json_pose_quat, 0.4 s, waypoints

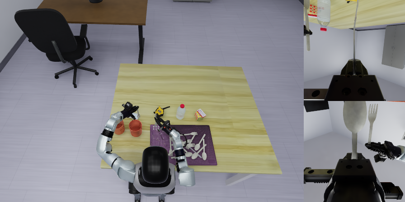R 369 26 197, 61 75 24, -78 63 0, 9. L 406 153 250, 71 -63 -30, 64 76 -8, 1. Camera -184 20 1184, 57 4 -82, 9 -100 1
{"right": {"position": [0.369, 0.026, 0.197], "rotation": [0.710, -0.266, 0.557, 0.338], "gripper": 0.009}, "left": {"position": [0.406, 0.153, 0.250], "rotation": [0.543, 0.254, 0.767, -0.232], "gripper": 0.001}}

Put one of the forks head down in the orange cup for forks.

{"right": {"rotation": [0.710, -0.266, 0.557, 0.339], "gripper": 0.000}, "left": {"position": [0.350, 0.297, 0.275], "rotation": [0.572, 0.148, 0.799, -0.109], "gripper": 0.000}}
